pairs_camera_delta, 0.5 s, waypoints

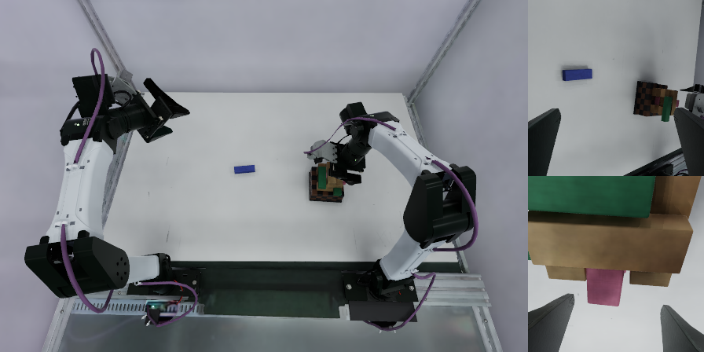R 268 -11 860, -13 42 90, 10 -89 44, 70. L -236 -149 715, 44 -40 80, 68 -43 -59, 92. Camera 852, -1 -48 -88

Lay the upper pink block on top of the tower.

R: position x=-6 y=+8 z=+1 rotation rx=-2.3 ry=-0.5 rz=-0.2 grip=+1 | L: position x=+0 y=+0 z=+0 rotation rx=+0.1 ry=+0.0 rz=+0.0
